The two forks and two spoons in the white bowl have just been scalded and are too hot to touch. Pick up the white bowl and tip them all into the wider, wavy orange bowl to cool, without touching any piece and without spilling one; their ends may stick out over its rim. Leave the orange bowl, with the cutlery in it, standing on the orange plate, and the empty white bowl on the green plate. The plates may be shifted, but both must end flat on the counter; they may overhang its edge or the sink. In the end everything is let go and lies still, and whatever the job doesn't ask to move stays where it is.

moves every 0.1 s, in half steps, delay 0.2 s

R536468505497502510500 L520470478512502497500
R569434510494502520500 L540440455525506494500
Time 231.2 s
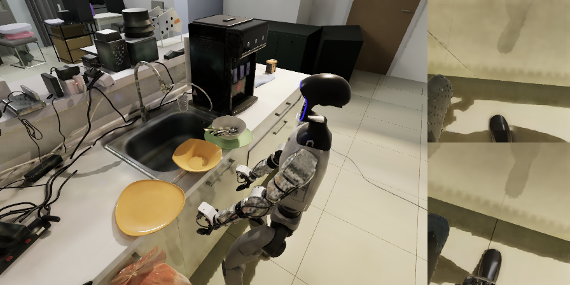C537 R534742471446580525534494594077e583665445 L487731401444576535552499586078e541659373

R562388523493504532500 L527388464536508497500
R533364535495502540500 L508362483542512502500
R531362539493504540500 L507364491542510498500
R533364541493504536500 L507368489541508495500
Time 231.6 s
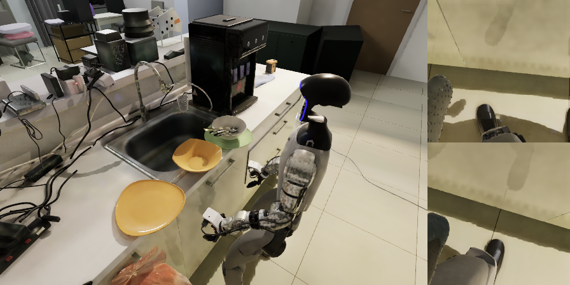C537 R549733471440577521535501594077e602666440 L494722392449573545553485584078e554663362

R524360544491506535500 L503366492539506493500
R524360548491506533500 L503368492537506493500
R522360550491506533500 L501370494537506493500
R524360550493506532500 L501372492535506493500
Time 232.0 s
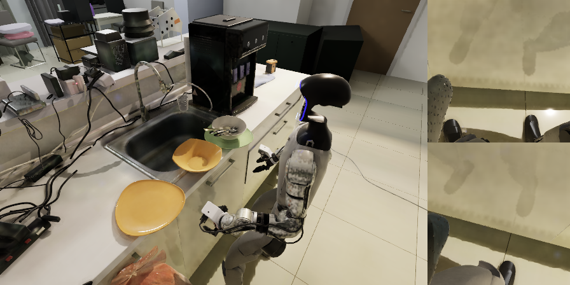C537 R556708478425564518535515593077e617660439 L495697390455561565556462574078e557661353

R520360548491506531500 L499372492537506491500
R520360546491506531500 L497370492537506491500
R514358543491506531500 L493372493539506491500
R513358539491508531500 L491374493541506491500
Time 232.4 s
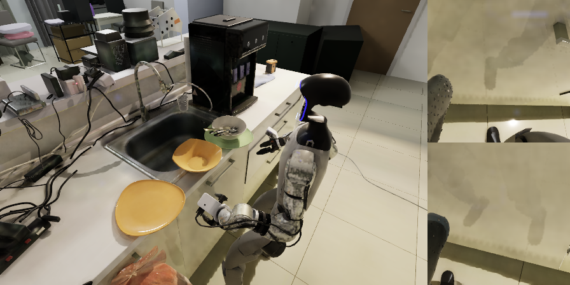C537 R558685486415550516533526591077e623656443 L494675390461548579557445561078e551658349

R501356530491508533500 L482386496541506489500
R490356523489506535500 L476396500541506487500
R481378516491506531500 L463422509535506489500
R475400510492504525500 L456442518529506492500
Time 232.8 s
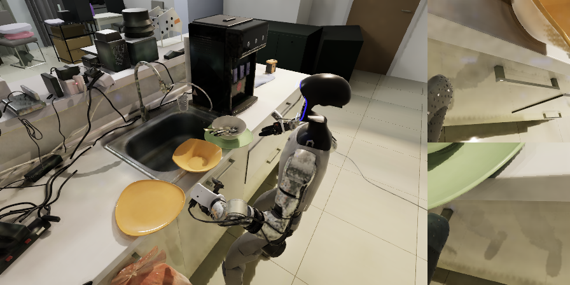C537 R558665491408536517530537588077e623653448 L491657390466532588557432546078e542655349

R473420506492504519500 L452458522523504494500
R482442502495502514500 L465472515514502495500
R480466504495502510500 L467484513510500497500
R475478508497504508500 L465490513506498501500e482478494
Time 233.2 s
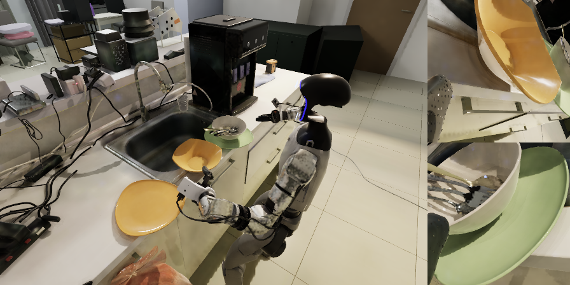C537 R551646493404521517525546585077e616654456 L483647395471517594554422531078e532649350

R471480510497502508500e491494515 L465490513e483476490
R475486506e501490512 L473486514506500503500
R479486506497502506500 L477484512508502503500
R484484505499502506500 L479484506506500503500
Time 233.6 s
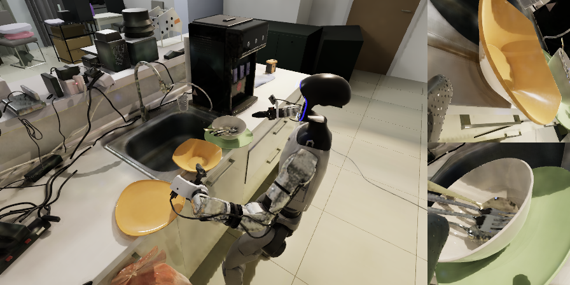C537 R547644494403518518524548584077e613655459 L479647397471517594553421530078e529646350

R487486507 L482486504
R490488505500502504500 L482488502
R489488507 L482488502504498502500
R490486505499502506500 L482488502
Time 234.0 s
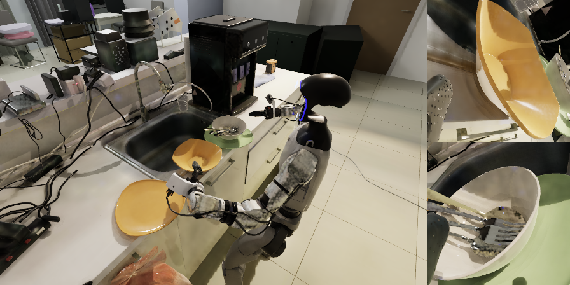C537 R543643495403516518524550584077e611654460 L476646400472514595553420528078e527644351

R494490505 L486486499
R500490504 L490486497
R504494504 L494486496
R504492502 L494484496e499490490
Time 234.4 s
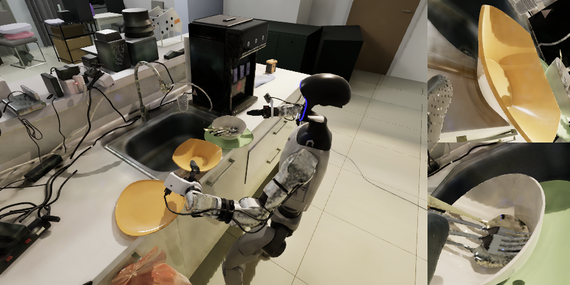C537 R541642495403514518523550583077e609655461 L474647401472514595552419527078e526643352

R504492502 L494484496e499490488
R504492502 L496484496506500504500
R504494502 L498490498
R504496502 L498494496
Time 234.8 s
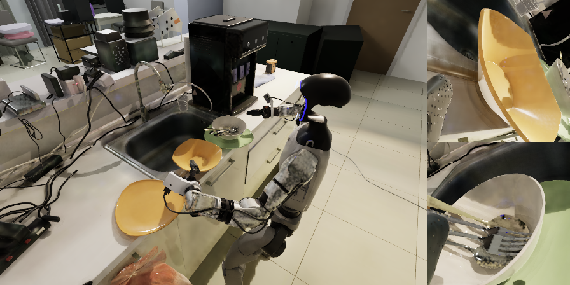C537 R541641495403514518523551583077e609655461 L474646400471513595553420527078e526642351

R502498502 L498496496
hold
hold
hold
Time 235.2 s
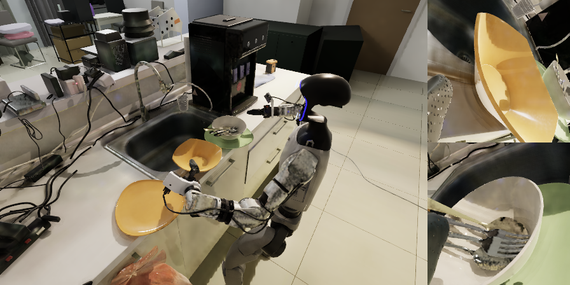C537 R541641495403513519523551583077e609655461 L473645400471512595554420526078e526642351

hold
R496508498498514498460 L491510513492498497460
R492516495497530494460 L484518527486496495460
R489516487495538494472 L479524536482496494470
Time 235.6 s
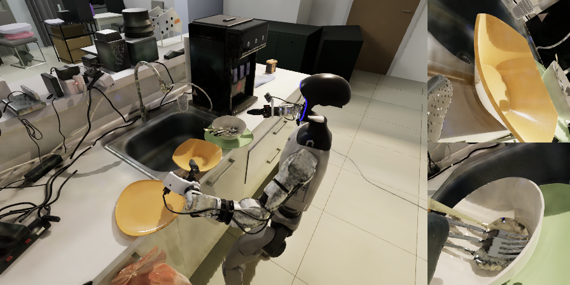C537 R541642496403514522526551582063e608656460 L473645400470513595553420528064e525642352

R489516487497538492491 L479530538479496492489
R487520487495538492500 L478532540479496492500
R487520489495540492500 L480532540479496492500
R485522489495538492500 L484534541481496492500
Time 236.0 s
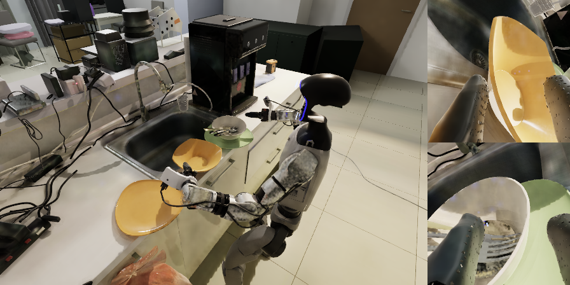C537 R540645495411519542545552573036e604661455 L469648406469522592550421536035e522641355

R483522490495538490500 L484534541480496494500
R482530498493538483500 L491532539482496494500
R480530500491532483500 L493528536484498497500
R484526501493524485500e469504491 L498520528488500497500
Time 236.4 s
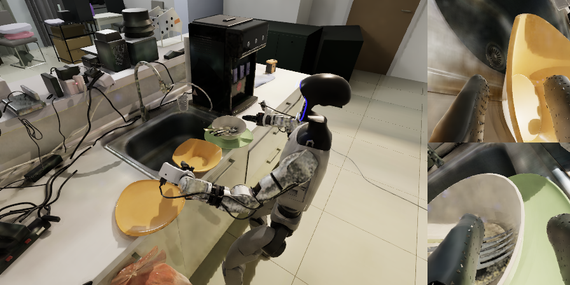C537 R537649494426526562565552555036e595666448 L466654413467535588545424547035e520639362

R486524501493516487500e480502494 L498514524492500499500
R484522501495512492500 L500512522
R484520501495510494500 L500508520
R486518501497508494500 L500504518
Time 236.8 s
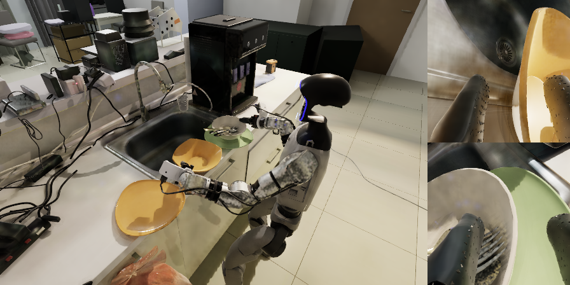C537 R536653495436533570575550544036e590666446 L466658416467540586543425551035e519639365

R486514501497508494500 L500504520
R486514499497508494500 L500504520
R484514497496508496500 L500504518496502502500
R488510495498504498464 L503500516498502502466
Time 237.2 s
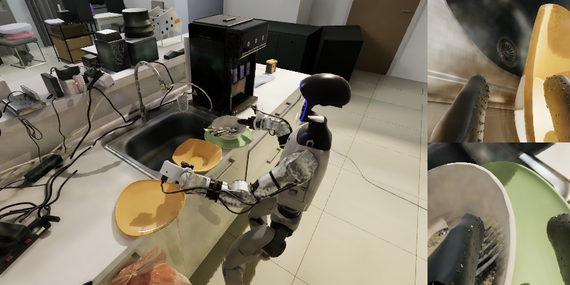C537 R534656496443538573579548537036e587667444 L466660418467540585543426551035e519640366

R490504495498500498464 L503498512498502502466
R491498493500498500479 L501496510500502502481
R495502494500498498492 L501500506496502502494
R495502494500498498492 L501502506496502502494
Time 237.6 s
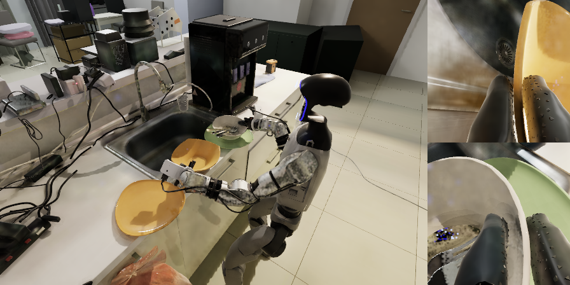C537 R533657496444539573580548536008e585667444 L466659420467539586543426551008e519640367

R495502494500498498492 L501502506496500502494
R496502496 L502502504
R496502496 L502500504
R496502496
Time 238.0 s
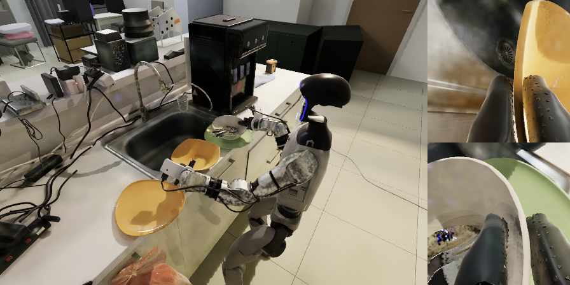C537 R533657496444539573580548535008e585667444 L466659420467540585544426551008e519640367

R496502496
R496502498
hold
hold
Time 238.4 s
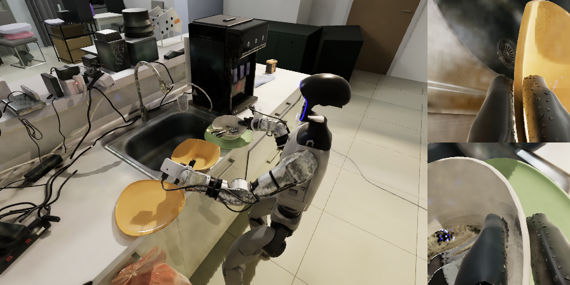C537 R533657496445539574580548535008e585666444 L466659421467540585544427552008e519640368

R475468510506486504492
R450434524511472511492
R424422526511462515492
R414420525506460519492
R410440514503460514492
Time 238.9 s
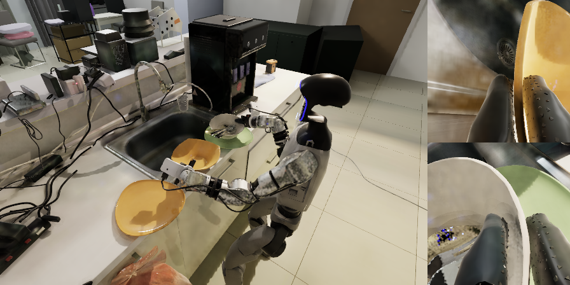C537 R526650499435535567575545549008e581663451 L466659421467540585544427552008e519640368

R417450511501464510492
R429458506499470510492
R431458510499474510492
R427456510499472510492
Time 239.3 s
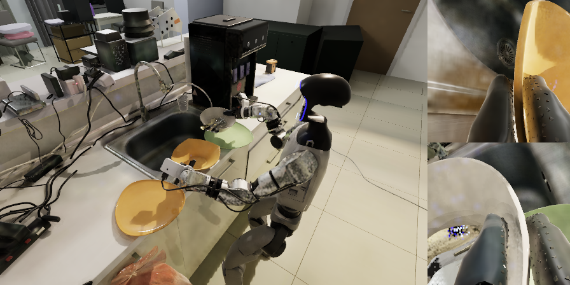C537 R511644500420533550560546566008e575655462 L466659421467540585544427552008e519640368

R429454510501474510492
R429458508499476506492
R425458504500478504492
R428458502498480504493
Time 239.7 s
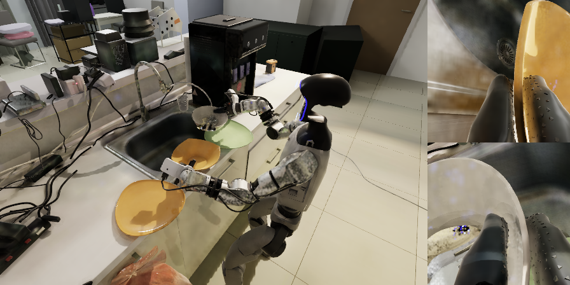C537 R498642499413535534547546575008e570646468 L466659421467540585544427552008e519640368

R453464506499490508493
R463468505499496506492
R466462499499498506492
R462454497499496508493
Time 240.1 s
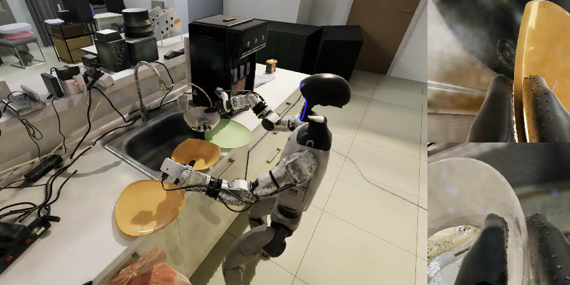C537 R489642498412541524542545579008e564636470 L466659421467540585544427552008e519640368

R466458497499498508493
R472458500501500508492
R476454500501500510492
R478452502501498512493
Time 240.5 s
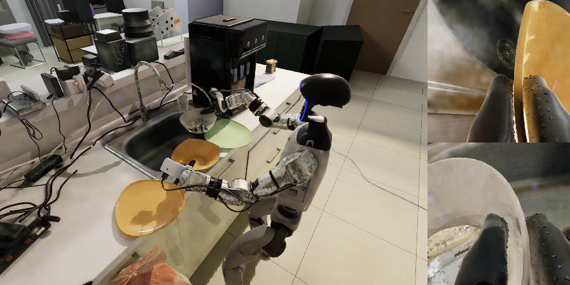C537 R484643496414546521542544579008e561632469 L466659421467540585544427552008e519640368

R476452502501498512493
R476452500501500512492
R476452500501500514492
R482450502501500516493
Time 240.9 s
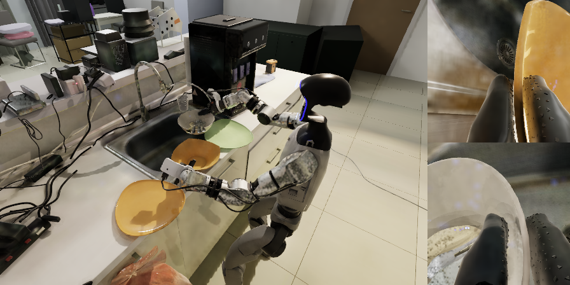C537 R482643495414548519542543580008e559628468 L466659421467540585544427552008e519640368

R485448507503502516493
R487446507502502518493
R487444507502502518493
R488442505502502518493
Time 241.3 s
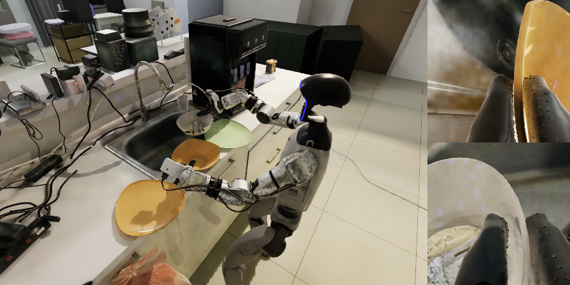C537 R481644494415550518542543580008e557627468 L466659421467540585544427552008e519640368

R488444505502500518493
R492454505501500514493
R496470504501500510493
R500488504
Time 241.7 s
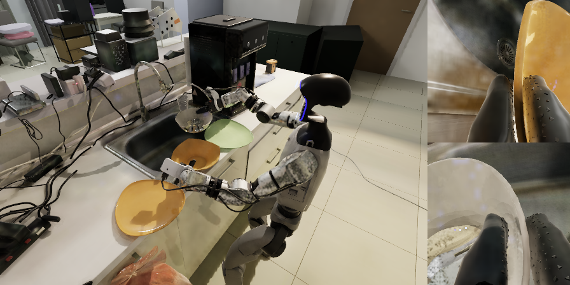C537 R479639494413545519540544580008e557626468 L466659421467540585544427552008e519640368

R500496502
hold
hold
hold
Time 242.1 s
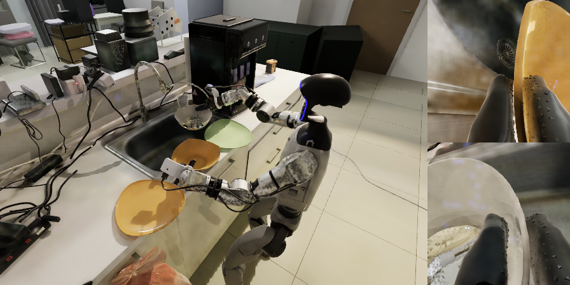C537 R479637495411542519539545580008e557625468 L466659421467540585544427552008e519640368

R488490501514494499492
R474480502528488500493
R474472502542486502493
R480476502544488500493
R483474488544488502493
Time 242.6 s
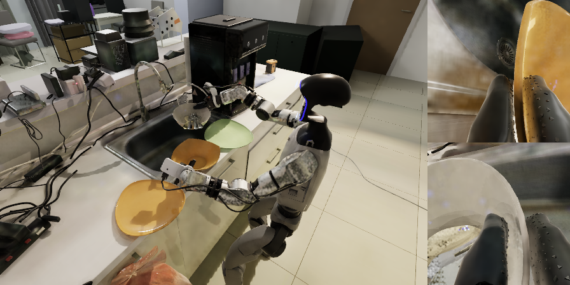C537 R476633495410539519534538586008e556622467 L466659421467540585544427552008e519640368

R481466484546488504493
R484464475546486506493
R487468469546486506493
R493472461543488508493
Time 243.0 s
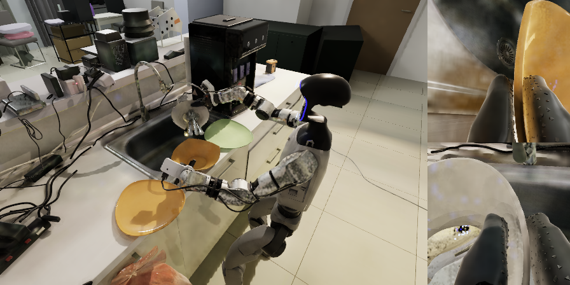C537 R473628492407531520526514596008e556622467 L466659421467540585544427552008e519640368

R497468460543490510493
R502466456543494512493
R504468454543496512493
R510472453541500512492
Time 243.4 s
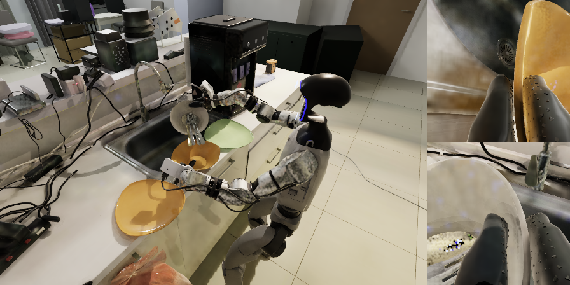C537 R472624484404522518517491598008e557627467 L466659421467540585544427552008e519640368

R514474455541504512492
R518474453541506512492
R518476453539506513492
R518476453539506513492
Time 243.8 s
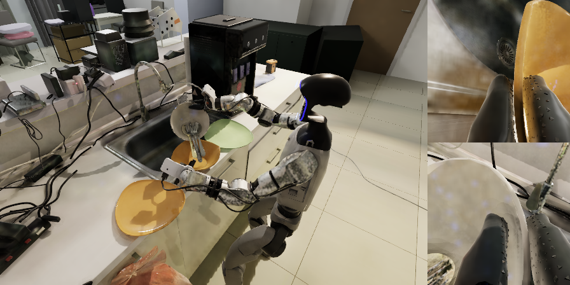C537 R473621475403513519515472595008e558631467 L466659421467540585544427552008e519640368

R518476457539506513492
R517474461543506514492
R517476465545508516492
R517478469545508516492
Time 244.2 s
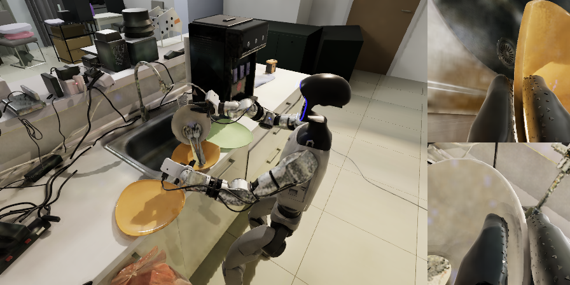C537 R476617464402501520517450585008e559633467 L466659421467540585544427552008e519640368

R516478473547508518492
R514482473547508518492
R514480473547508518492
R514476473546508520492
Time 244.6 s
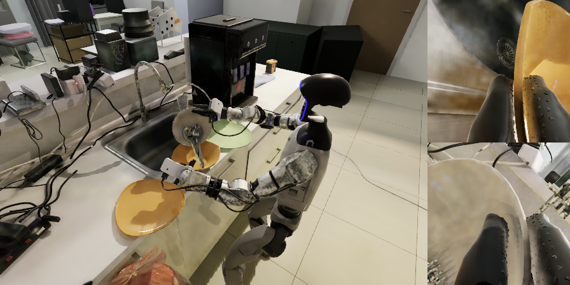C537 R478615456402488518521431569008e559633467 L466659421467540585544427552008e519640368

R514474477548508520492
R511476485548508522492
R511476491548508522492
R508478501540506522492
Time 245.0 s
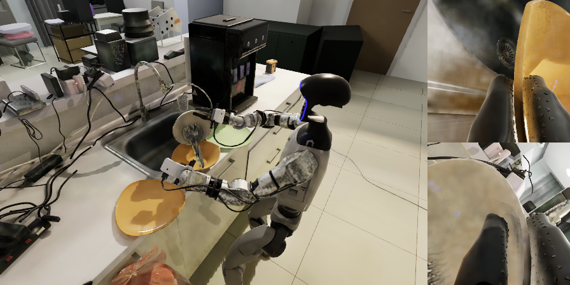C537 R480614450403478514526418551008e560632468 L466659421467540585544427552008e519640368

R505480510534506519492
R500488524525508516492
R497496532519508516492
R497504536513508515492
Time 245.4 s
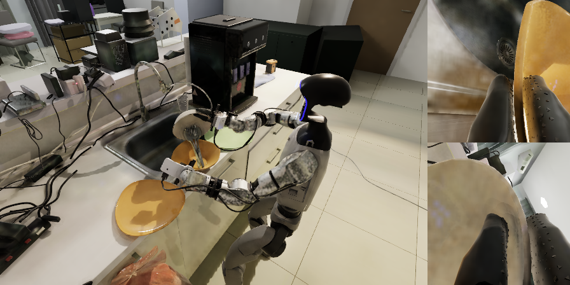C537 R481614449405470507531410532008e561631469 L466659421467540585544427552008e519640368

R497512538511508513492
R497512536503506510492
R499510534499506508492
R497508540492508505492
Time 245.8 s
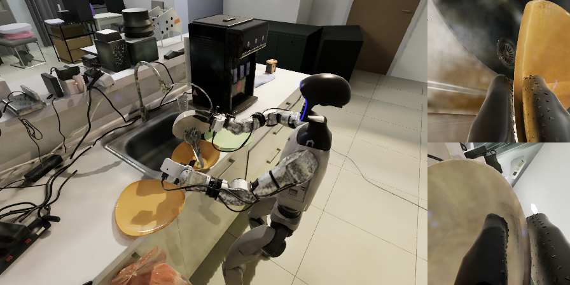C537 R479618453406466505534410527008e563632470 L466659421467540585544427552008e519640368

R496504546488508503492
R493498556486508503492
R491496559486506503492
R486492571484508501492
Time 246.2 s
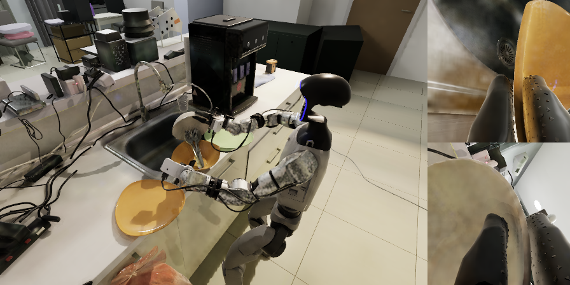C537 R478620456406468507533411531008e564633471 L466659421467540585544427552008e519640368

R485492581482508500493
R482486591478508498493
R482478595476508498492
R487478577480508500493
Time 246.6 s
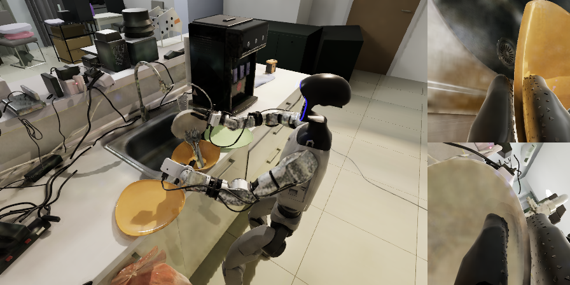C537 R475621467405472510530414542008e564632471 L466659421467540585544427552008e519640368

R490482571478508500493
R491482563478506498493
R491480559478506498493
R494486546484506499493
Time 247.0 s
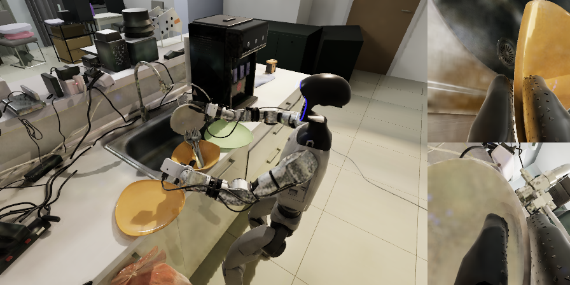C537 R472619478404477514527419552008e564630472 L466659421467540585544427552008e519640368

R497490540486506499493
R497490536486506499493
R497490534486506501493
R497490532488506501493
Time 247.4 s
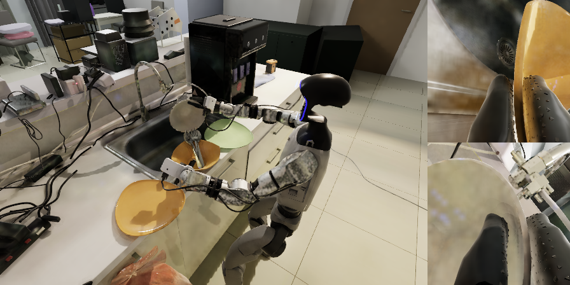C537 R471617483403481516525423559008e562628471 L466659421467540585544427552008e519640368

R497490532490506499493
R497490530490506499493
R497492530488506499493
R500496524492506501493
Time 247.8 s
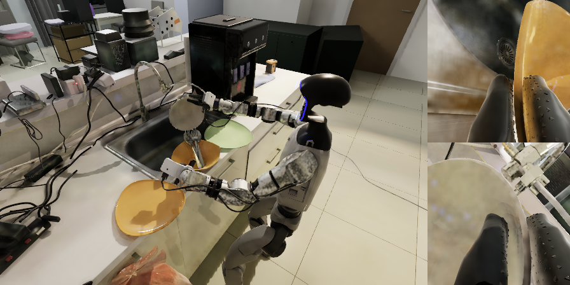C537 R470616486403483518524426563008e561627471 L466659421467540585544427552008e519640368

R500496520496506502493
R501496514498506502493
R501498512
R503496512
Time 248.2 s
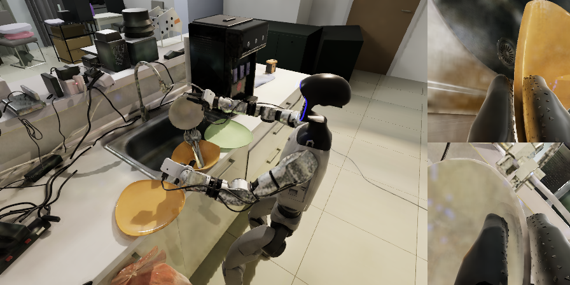C537 R470616488403485518524429566008e560627470 L466659421467540585544427552008e519640368

R503496510
R501498508
R501498506
hold
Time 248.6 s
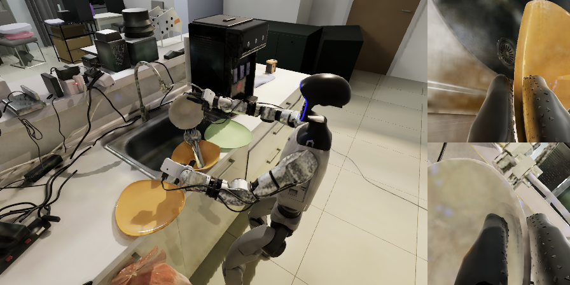C537 R470615489403484520525430566008e560627470 L466659421467540585544427552008e519640368

hold
hold
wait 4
R499506508486502499493 L498470498508498501494
R500512518470506497493 L494440497514496503494
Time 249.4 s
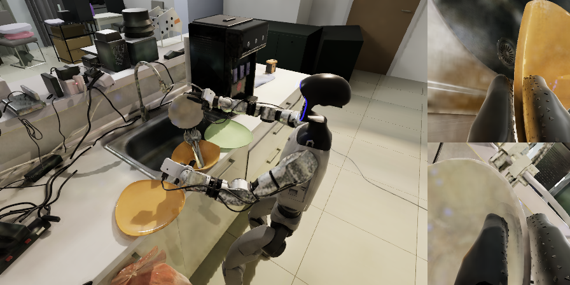C537 R470615489404484521526430566008e560627470 L466659421467540585544427552008e519640368

R501512516470504497493 L494438499516496505494
R501516514466504495493 L483422487521490510494
R501518514460504495493 L474406472525484512494
R499514508468502497493 L478414476525488512494
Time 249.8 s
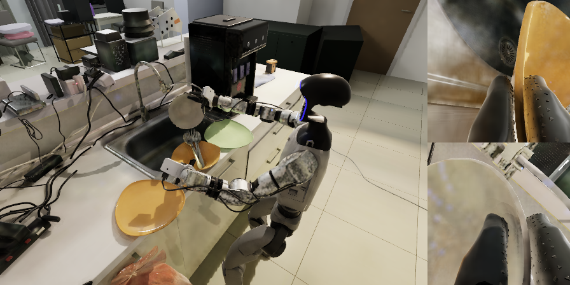C537 R470617493404489527528439574008e560627470 L466656418465542584540426554007e519640367

R509514507468500499493 L473430460521484512494
R519516510464502499493 L469442443517478512494
R518516506470502497493 L472446451517480512494
R528516506468502497493 L470444447517478513494
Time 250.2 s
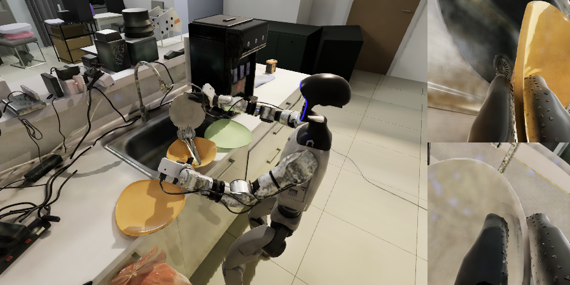C537 R472619495405496531530453583008e560627470 L463651413457537582537424554007e519640366

R541522510464502497493 L467448437515476511494e505498466
R536518505470502499493 L471454445513480511494e505496466
R540516497470500499493 L470452447513480513494
R554520501466500501493 L472454449515480511494
